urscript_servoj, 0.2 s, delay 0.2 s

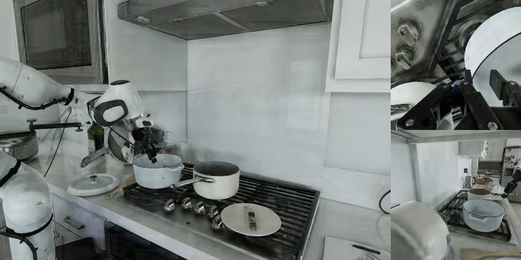R joints 6 -40 2 -152 9 136 4, 430 78 203, 38 15 -92, 3 99 17, 28. Camera 72 -816 489, 53 83 -17, 84 -54 0
servoj([0.1052, -0.6942, 0.0358, -2.6554, 0.1657, 2.3778, 0.0746])
rq_move(173)

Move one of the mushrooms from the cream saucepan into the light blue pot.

servoj([0.0180, -0.4979, 0.0391, -2.4949, 0.1343, 2.4076, 0.1810])
